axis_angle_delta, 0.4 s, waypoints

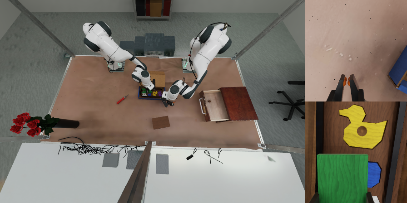R 385 -49 59, -1 0 -100, 100 5 -1, 58. L 550 197 94, 0 0 -100, -87 -49 1, 29. Camera 854 35 1063, -31 -2 -95, -2 100 -1

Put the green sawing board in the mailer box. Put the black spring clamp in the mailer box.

right position: 0.5 0.1 -2.3; rotation: 0.07 -0.97 -0.22 0.6; gripper: 1.7
left position: 0.0 0.0 0.0; rotation: -0.47 0.15 -0.87 0.1; gripper: 0.0
